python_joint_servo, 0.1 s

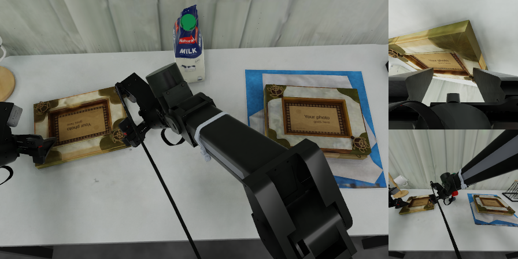R joints 34 152 115 -13 -24 -6, 483 152 68, 26 67 -70, -80 56 23, 66. L joints 27 124 62 2 33 25, 435 366 55, 61 -34 -72, 21 94 -26, 66. Camera 152 -5 702, 44 3 -90, 3 -100 -2
right.servo_j([0.586, 2.656, 2.015, -0.220, -0.416, -0.112])
right.gripper.move(0.066)
left.servo_j([0.464, 2.159, 1.082, 0.042, 0.583, 0.440])
left.gripper.move(0.066)

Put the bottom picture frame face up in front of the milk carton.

right.servo_j([0.598, 2.701, 2.071, -0.226, -0.396, -0.101])
right.gripper.move(0.065)
left.servo_j([0.482, 2.163, 1.085, 0.038, 0.590, 0.452])
left.gripper.move(0.065)
